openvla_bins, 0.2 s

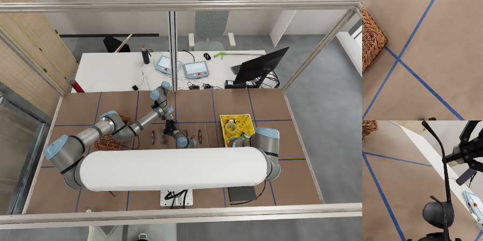R -126 23 1642, -44 -50 74, 50 -82 -26, 58. L -241 -86 1620, -38 64 67, 69 -28 67, 0. Camera 1585, 1 -45 -89

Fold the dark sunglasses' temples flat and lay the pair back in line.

128 128 128 128 128 128 50 145 147 115 128 128 128 0
